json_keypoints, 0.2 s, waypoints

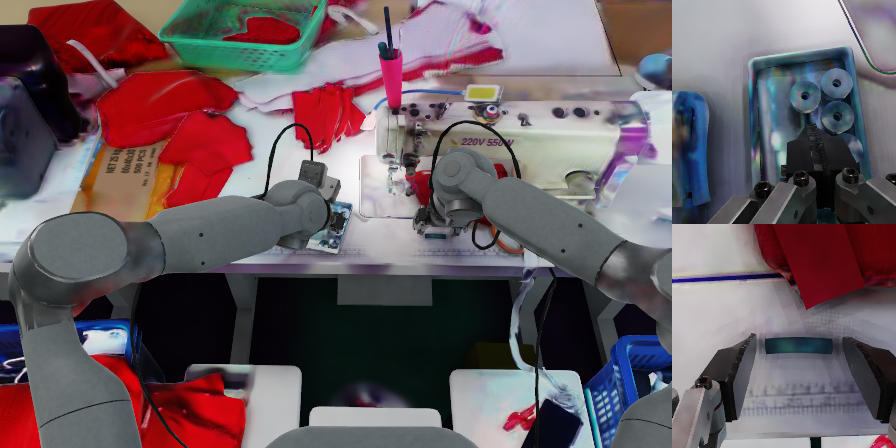R 653 -157 12, 26 -1 -97, -5 -100 0, 58. L 676 58 13, 48 -14 -87, -28 -96 1, 0. Camera 14 12 990, 56 3 -83, 2 -100 -2
{"right": {"points": [621.7, -155.2, 127.7, 655.2, -117.8, 11.9, 651.0, -195.9, 11.9]}, "left": {"points": [619.0, 74.9, 116.8, 673.6, 48.0, 12.8, 679.1, 67.3, 12.7]}}

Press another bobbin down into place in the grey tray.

{"left": {"points": [640.3, 78.7, 117.9, 695.2, 53.2, 13.8, 700.6, 72.4, 13.9]}}
